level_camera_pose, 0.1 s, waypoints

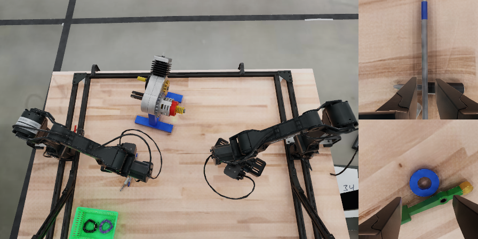R 190 994 231, 0 100 0, -85 0 52, 44. L -215 1017 207, 2 99 11, 99 0 -16, 15. Camera 1053, -2 92 38, 100 3 0
R547748308500600500415500552044 L446754302502599511599500484015

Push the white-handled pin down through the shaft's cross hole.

R547748308501600500414501551044 L446758302502599511599500485014
